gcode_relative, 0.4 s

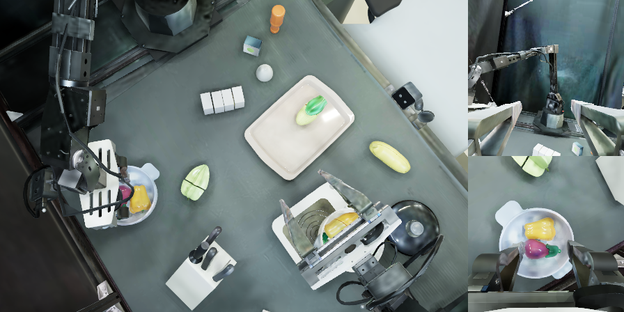R 295 -144 72, 3 19 -98, 45 87 18, 59. L 49 38 270, 7 -97 25, -99 -3 15, 60. Camera 161 26 758, -12 -17 -98, -82 57 0

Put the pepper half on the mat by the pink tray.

T1 G91 G1 X0.1 Y1.1 Z-5.6 A0.3 B-0.2 C-0.1 S59.8
